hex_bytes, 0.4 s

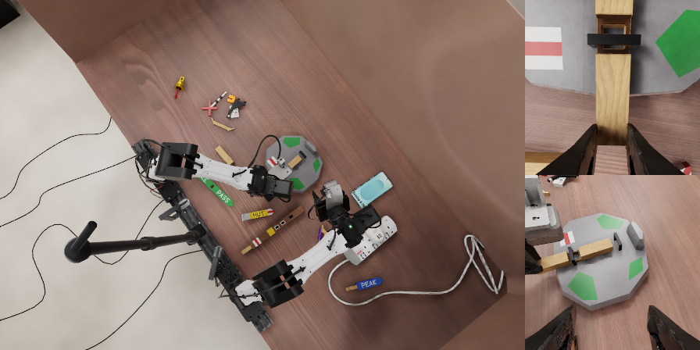R 192 1248 131, -30 63 72, 93 3 35, 50. L 28 1358 172, 18 97 17, 67 0 -75, 21. Camera 1406, 0 99 15, 100 0 0

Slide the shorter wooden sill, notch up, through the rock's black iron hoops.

8008008008008008007CD81A802806800800800E23
